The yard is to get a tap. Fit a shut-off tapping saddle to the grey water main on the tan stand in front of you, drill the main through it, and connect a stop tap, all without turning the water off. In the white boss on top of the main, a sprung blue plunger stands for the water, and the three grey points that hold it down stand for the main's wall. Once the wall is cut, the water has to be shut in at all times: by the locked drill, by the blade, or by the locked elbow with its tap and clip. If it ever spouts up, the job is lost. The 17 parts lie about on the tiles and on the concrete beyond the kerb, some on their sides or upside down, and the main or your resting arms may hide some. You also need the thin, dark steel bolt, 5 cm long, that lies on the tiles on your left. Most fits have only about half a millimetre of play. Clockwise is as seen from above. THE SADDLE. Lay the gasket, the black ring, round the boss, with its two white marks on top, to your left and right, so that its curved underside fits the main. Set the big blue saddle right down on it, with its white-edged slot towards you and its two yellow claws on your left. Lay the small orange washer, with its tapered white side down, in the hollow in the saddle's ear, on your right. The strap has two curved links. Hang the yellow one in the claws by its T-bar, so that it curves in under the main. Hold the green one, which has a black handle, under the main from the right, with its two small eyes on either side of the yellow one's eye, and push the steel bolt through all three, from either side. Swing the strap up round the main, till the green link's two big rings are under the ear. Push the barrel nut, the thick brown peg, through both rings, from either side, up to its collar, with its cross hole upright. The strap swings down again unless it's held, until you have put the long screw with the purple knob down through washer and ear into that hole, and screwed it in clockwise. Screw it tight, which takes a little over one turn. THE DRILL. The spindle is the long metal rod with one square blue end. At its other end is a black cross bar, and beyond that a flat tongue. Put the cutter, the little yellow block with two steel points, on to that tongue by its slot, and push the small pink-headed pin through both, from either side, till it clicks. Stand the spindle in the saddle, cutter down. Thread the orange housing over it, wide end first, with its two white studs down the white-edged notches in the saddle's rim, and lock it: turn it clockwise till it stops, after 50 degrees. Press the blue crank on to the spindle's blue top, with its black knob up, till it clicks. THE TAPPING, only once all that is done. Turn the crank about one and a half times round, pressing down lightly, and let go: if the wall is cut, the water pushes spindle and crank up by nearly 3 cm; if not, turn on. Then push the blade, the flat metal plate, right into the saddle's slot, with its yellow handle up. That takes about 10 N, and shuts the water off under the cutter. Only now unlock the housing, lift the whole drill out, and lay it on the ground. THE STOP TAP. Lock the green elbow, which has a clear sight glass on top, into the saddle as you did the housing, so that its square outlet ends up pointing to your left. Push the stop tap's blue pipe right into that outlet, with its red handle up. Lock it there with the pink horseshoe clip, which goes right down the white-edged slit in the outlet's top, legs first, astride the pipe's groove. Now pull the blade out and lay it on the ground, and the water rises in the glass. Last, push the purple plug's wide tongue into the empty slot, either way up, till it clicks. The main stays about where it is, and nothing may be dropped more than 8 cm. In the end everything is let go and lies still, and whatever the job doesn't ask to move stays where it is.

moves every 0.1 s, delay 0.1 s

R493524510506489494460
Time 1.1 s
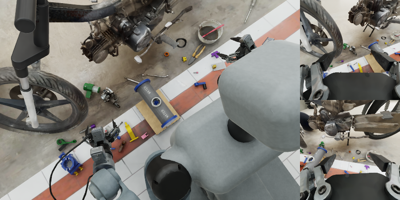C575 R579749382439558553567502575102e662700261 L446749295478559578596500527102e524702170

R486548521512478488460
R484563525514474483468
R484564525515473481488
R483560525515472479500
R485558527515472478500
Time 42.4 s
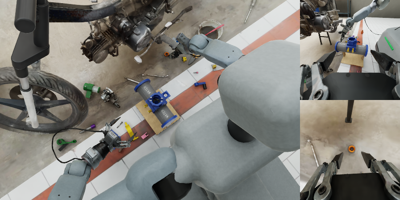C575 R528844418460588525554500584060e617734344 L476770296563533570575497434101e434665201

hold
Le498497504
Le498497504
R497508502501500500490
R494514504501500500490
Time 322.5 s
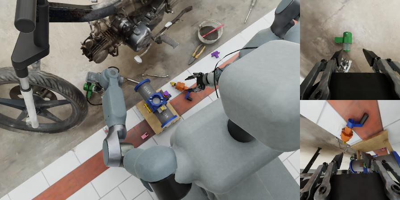C575 R544810355433575499503502400060e630675382 L418828362459589522519485597060e470736261

R490430496505463499500e521439493 L490528497494507496500
R490430497506463499500e517445490 L492526495495506496500
R491431497506463498500 L492525492496505495500
R490430495507461497500 L494524491496505495500
R491431494508461496500 L495514493497502497500
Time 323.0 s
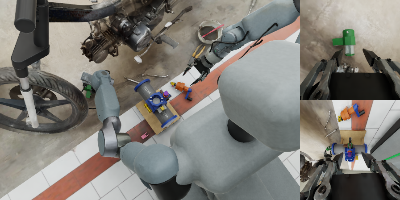C575 R542776349451579462567506426060e634645380 L414841362469593520530490595060e467732269

R490432493508461496500e472452497 L498505496
R489434493508460495500e465455496
R487435493508460495500
R486443494508464496500 Le494497500
R486450495508469496500 Le494496500
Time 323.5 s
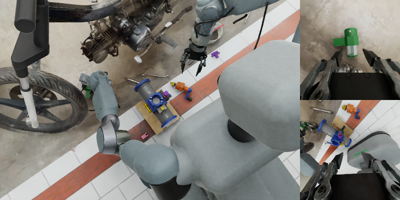C575 R540744344492587451599502488060e617622379 L414843361471594518530491595060e466731271

R491472497505483498500 L495499498
R494491500503495501500e496497499 L496499498
L497500498
L497500498
L497500498
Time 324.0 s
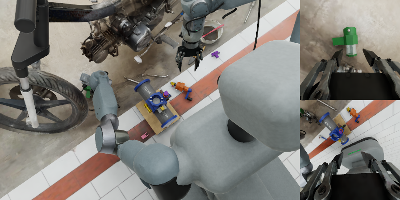C575 R537734343504590456600500509060e609614376 L414843361471594518531491595060e465730271

L497500499
L497500499
L498499499
hold
hold
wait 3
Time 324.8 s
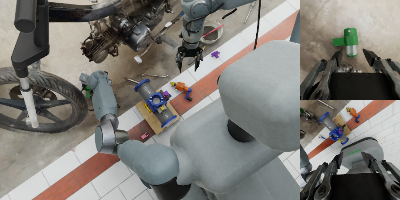C575 R537734343504590456600500509060e609614376 L414843361471594518530491595060e465730272

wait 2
L500507499500501500492
L500513499501501499492
L501514498501501499494
L501511500
L501507501
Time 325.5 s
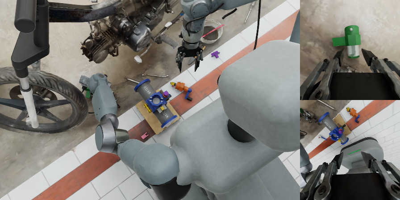C575 R537734343504590456600500509060e609614376 L413847360472594520531490594053e465730273

L501505502
L500505503
L500506503
L500506503
L499504502
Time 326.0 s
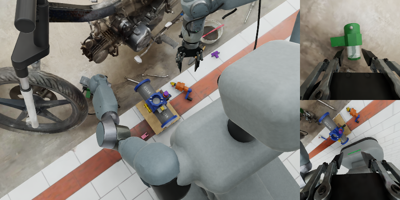C575 R537734343504590456600500509060e609614376 L413850360472594520531489594053e466729276

L500502502
L500502502
L501501502500501500460
L501500502500501500460
L501500502500500500460
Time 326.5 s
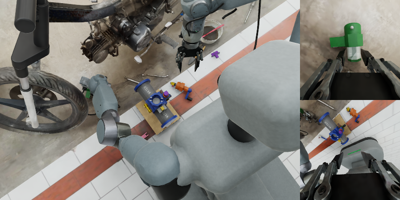C575 R537734343504590456600500509060e609614376 L413852360472594520531490594040e466728278

L501500502500500500462
L501500502500500500462
L502500502500501500462
L502500502
L502500502
L502500502
L502500502
L502500502
L501500502
hold
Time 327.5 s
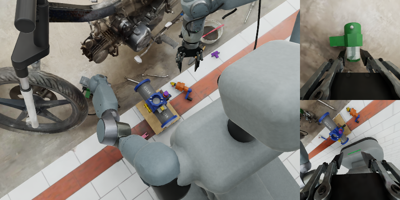C575 R537734343504590456600500509060e609614376 L412852360472594520532490594038e466728278

hold
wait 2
L501493500
L502487500
L500480501501498501490
L500477501500497501490
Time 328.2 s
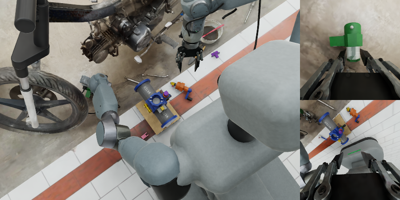C575 R537734343504590456600500509060e609614376 L414849360472594519532491594038e466729275

L503472505502496503490
L504469508504495506490
L508467507506493506490
L510466505506492506490
L512463500507491505490
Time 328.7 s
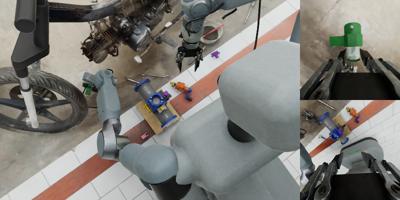C575 R537734343504590456600500509060e609614376 L416835361462591519523489597038e466733265

L516462497508490504490
L524466488506490504490
L531470483504491505490
L536475479503492505490
L538477479502492504490
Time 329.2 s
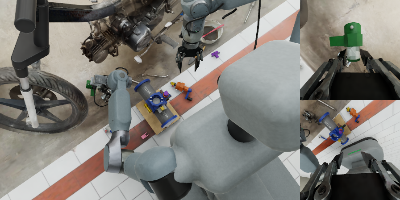C575 R537734343504590456600500509060e609614376 L426819355450585519507483598038e472738253

L539482478500494499490
L537484479498496496490
L532484477497496495490
L532484477498496495490
L531479484496513495490e502500477
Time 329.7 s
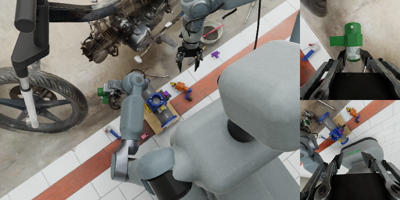C575 R537734343504590456600500509060e609614376 L445811343451587510497486599038e477740244

L529473490494529495490e489494471
L521469492494536496490
L519469495495538497490
L519470497497539500490
L520471498498539501490
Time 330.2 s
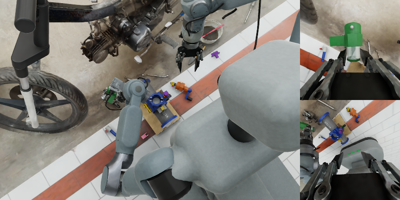C575 R537734343504590456600500509060e609614376 L459799338469592523550496587038e467735232

L520472497499540502490
L519472498500540504490e452459487
L519474496500539505490e439441496
L520474497501540506490
L518475497503540508490
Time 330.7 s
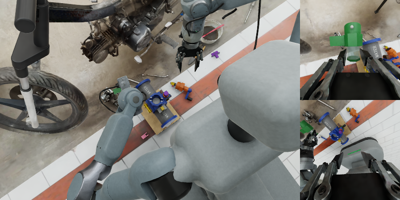C575 R537734343504590456600500509060e609614376 L470787337488592538595500532038e444713226

L518476496504540509490
L519478495504539509490e466425518
L518478495504539509490e478437514
L508486497502522506490
L499495498500505502490
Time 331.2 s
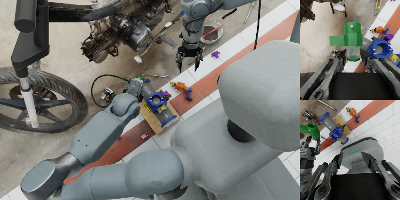C575 R537734343504590456600500509060e609614376 L481776337505588547593513465038e425680233

hold
hold
L498498501
L498498501
hold
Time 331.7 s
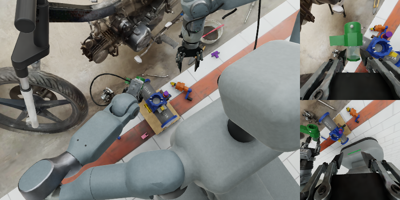C575 R537734343504590456600500509060e609614376 L480776336505588547592514463038e424677233

L508491500504516504490
L517483499508532508490
L521481496508537510490
L521482496509536510490
L521483498510536510490
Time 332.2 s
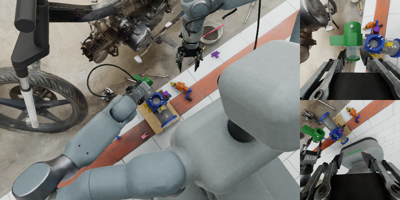C575 R537734343504590456600500509060e609614376 L487769337517584551565530430038e424671231

L520484497511536511490
L519484499512535511490
L519484499513534510490
L519485500514535510490
L518486499515534511490
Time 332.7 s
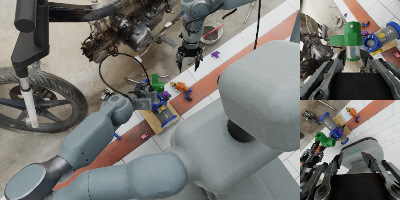C575 R537734343504590456600500509060e609614376 L499761336536577552501555417038e423664231

L518487501517533511490e501503498
L521487501517533510490e500506500
L519488502518532509490
L519487503520532508490
L520489503520532508490
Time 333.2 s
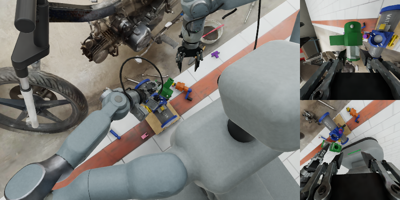C575 R537734343504590456600500509060e609614376 L509754336553570548446571456038e423664231

L520490503521532507490
L519491503522530506490e499509511
L517492504523529506490e500511512
L519493504523527504490
L519493505523526503490
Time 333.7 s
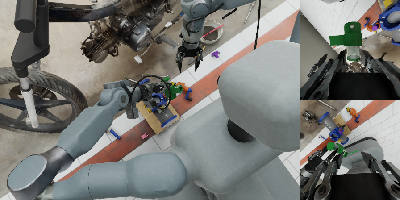C575 R537734343504590456600500509060e609614376 L520749337570560539429566524038e422667238

L518495505523525502490
L517496505523523502490
L515499504522521501490
L515499503522520500490
L514501504521518499490e503515516
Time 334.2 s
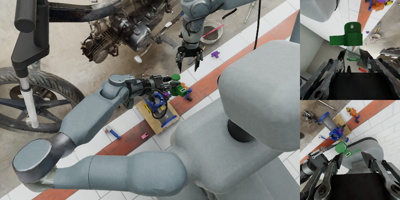C575 R537734343504590456600500509060e609614376 L529746339582549529449540576038e422670248

L514501504521516498490e504517514
L513500505521514497490
L512501505520513497490
L511502505519512497490
L511502506520511497490
